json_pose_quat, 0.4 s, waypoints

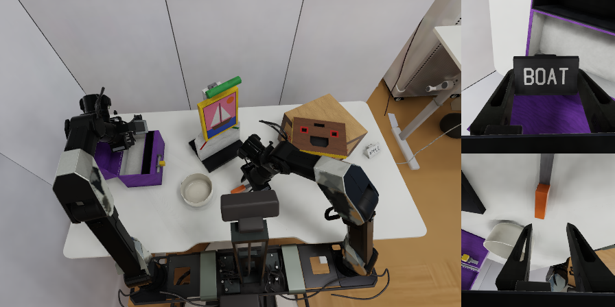R 240 -8 72, 6 36 -93, -85 -47 -23, 40. L 416 397 148, 50 1 -86, -85 -19 -50, 66. Camera -85 49 829, 52 -1 -86, -5 -100 -2
{"right": {"position": [0.240, -0.008, 0.072], "rotation": [0.173, -0.854, 0.487, 0.066], "gripper": 0.040}, "left": {"position": [0.416, 0.397, 0.148], "rotation": [0.170, -0.745, 0.614, -0.197], "gripper": 0.066}}

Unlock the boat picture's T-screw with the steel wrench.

{"right": {"position": [0.267, -0.016, 0.064], "rotation": [0.122, -0.815, 0.531, 0.195]}, "left": {"position": [0.416, 0.398, 0.149], "rotation": [0.173, -0.745, 0.613, -0.199], "gripper": 0.024}}
